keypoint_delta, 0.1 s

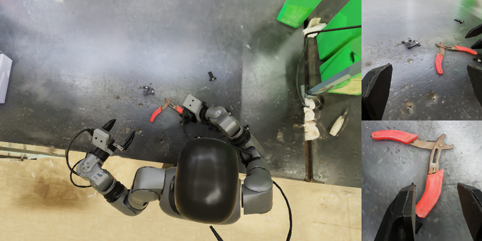R 10 776 240, -68 65 34, 46 1 89, 43. L -203 696 154, 49 28 83, 87 -8 -48, 80. Camera 813, 0 97 25, 100 0 0

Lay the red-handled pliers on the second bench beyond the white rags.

R495507502498501498503500505 L500500500
